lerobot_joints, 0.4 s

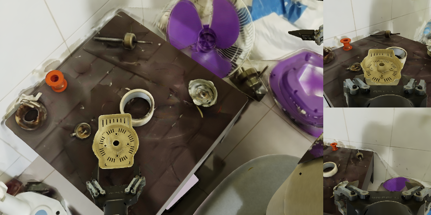R joints -112 76 72 135 19 -31 -38, 300 -337 252, 79 21 -58, 27 -96 1, 103. L joints 86 -54 -21 -104 -16 7 22, 385 157 81, 66 -56 -50, -65 -76 -1, 83. Camera 166 228 951, 26 -26 -93, -71 -70 0
{"right_j1.pos": -112.4, "right_j2.pos": 76.4, "right_j3.pos": 72.0, "right_j4.pos": 134.7, "right_j5.pos": 18.8, "right_j6.pos": -31.1, "right_j7.pos": -38.4, "right_grip.pos": 100, "left_j1.pos": 86.1, "left_j2.pos": -53.9, "left_j3.pos": -21.1, "left_j4.pos": -104.0, "left_j5.pos": -16.3, "left_j6.pos": 6.5, "left_j7.pos": 22.4, "left_grip.pos": 80}

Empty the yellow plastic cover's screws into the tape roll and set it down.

{"right_j1.pos": -112.4, "right_j2.pos": 76.4, "right_j3.pos": 72.0, "right_j4.pos": 134.7, "right_j5.pos": 18.8, "right_j6.pos": -31.1, "right_j7.pos": -38.4, "right_grip.pos": 100, "left_j1.pos": 69.6, "left_j2.pos": -49.3, "left_j3.pos": -14.7, "left_j4.pos": -98.0, "left_j5.pos": -11.8, "left_j6.pos": 10.9, "left_j7.pos": 35.8, "left_grip.pos": 64}
